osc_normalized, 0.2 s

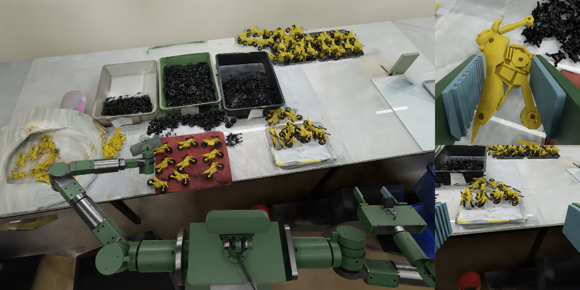R 179 -473 361, 92 -2 -39, -1 -100 4, 86. L 612 441 44, 68 31 -66, 42 -91 0, 35. Camera -110 46 1136, 53 0 -85, -2 -100 -1

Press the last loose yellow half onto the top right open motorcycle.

[0.000, 0.000, 0.000, 0.000, 0.000, 0.000, -1.00, 0.004, -0.026, 0.091, -0.008, -0.006, -0.216, 1.00]
